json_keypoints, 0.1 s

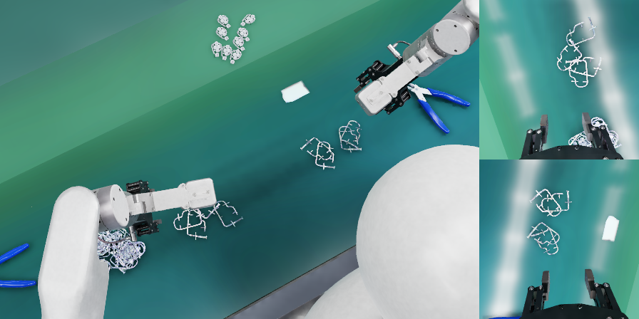R 392 -259 108, 18 33 -93, 93 25 27, 46. L 401 188 104, 19 -32 -93, -93 25 -28, 46. Camera 19 227 1221, 32 -18 -93, -49 -87 0
{"right": {"points": [371.1, -298.7, 219.0, 361.5, -266.7, 99.1, 422.9, -250.5, 116.6]}, "left": {"points": [377.6, 226.4, 215.3, 370.2, 196.3, 94.8, 431.4, 179.5, 113.3]}}

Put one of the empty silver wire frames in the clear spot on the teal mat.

{"right": {"points": [373.6, -282.9, 221.3, 360.3, -261.8, 99.5, 418.2, -236.3, 115.0]}, "left": {"points": [377.9, 201.2, 214.3, 365.5, 181.9, 92.1, 422.9, 155.2, 107.9]}}
